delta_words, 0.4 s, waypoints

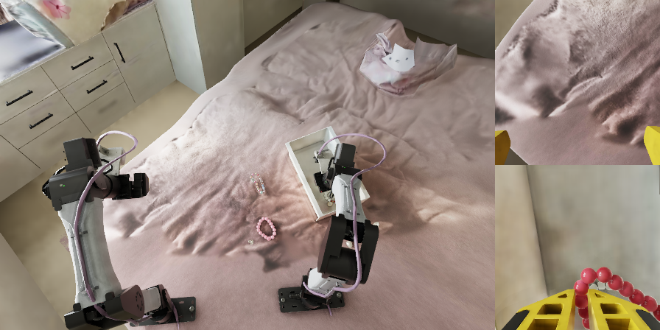R 253 870 497, -3 88 48, 97 -9 24, 9. L -351 673 369, -5 88 48, 100 1 9, 94. Camera 979, -2 84 54, 100 2 0

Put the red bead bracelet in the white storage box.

R right 7 down 38 away 29 tipnear 2 ccw 18 tipright 6 close 4 L right 0
